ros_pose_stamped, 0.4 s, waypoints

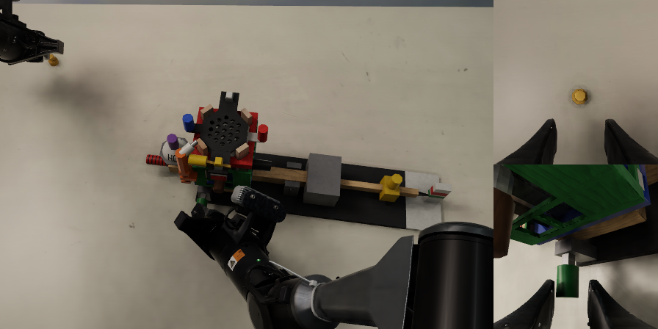R 239 75 42, 71 44 -55, -10 -71 -70, 27. L 538 391 75, 49 -5 -87, -9 -100 0, 37. Camera -4 23 705, 44 -2 -90, -1 -100 1
right_pose: {position: {x: 0.2387, y: 0.0751, z: 0.0419}, orientation: {x: -0.858, y: 0.193, z: -0.341, w: 0.332}}
right_gripper: {position: 0.0267}
left_pose: {position: {x: 0.5379, y: 0.3908, z: 0.0747}, orientation: {x: 0.966, y: -0.045, z: 0.256, w: 0.012}}
left_gripper: {position: 0.0366}

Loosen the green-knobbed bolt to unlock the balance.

right_pose: {position: {x: 0.2497, y: 0.0824, z: 0.0366}, orientation: {x: -0.856, y: 0.194, z: -0.340, w: 0.337}}
right_gripper: {position: 0.0270}
left_pose: {position: {x: 0.5378, y: 0.3913, z: 0.0746}, orientation: {x: 0.966, y: -0.046, z: 0.253, w: 0.009}}
left_gripper: {position: 0.0367}
